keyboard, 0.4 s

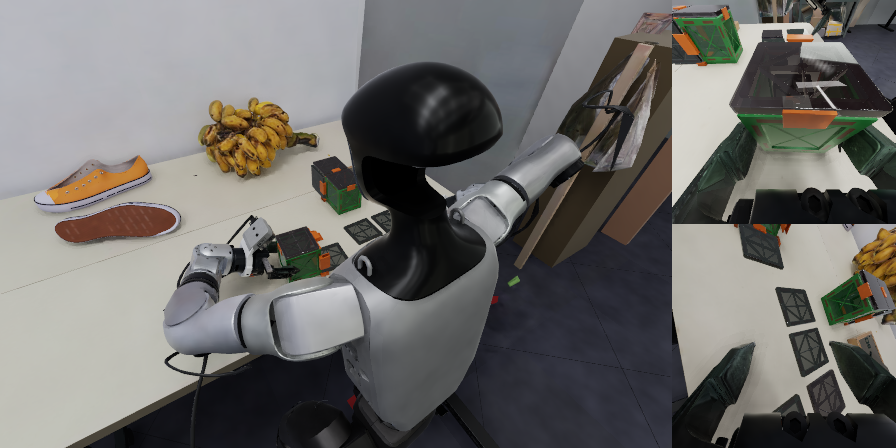R 175 517 594, -77 61 21, -17 -51 84, 81. L -100 528 487, 81 42 42, 46 0 -89, 73. Camera 572, 0 66 75, 100 0 0

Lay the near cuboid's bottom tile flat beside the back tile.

R> a98 f5 s33 k20 q11 l15 L> x13
